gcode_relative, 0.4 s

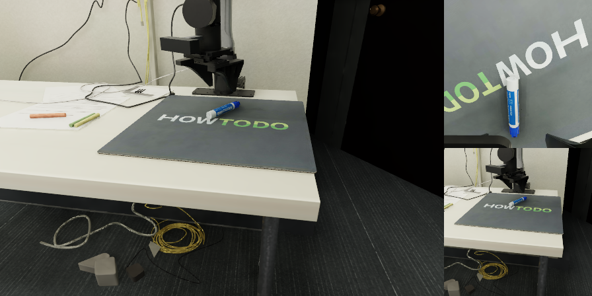R 194 32 78, -3 0 -100, -50 -86 1, 74. Camera 882 166 253, -88 -17 -45, -19 98 -1

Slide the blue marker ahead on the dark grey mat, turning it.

G91 G1 X-0.2 Y4.0 Z-23.6 A-0.4 B-0.1 C0.7 S51.0
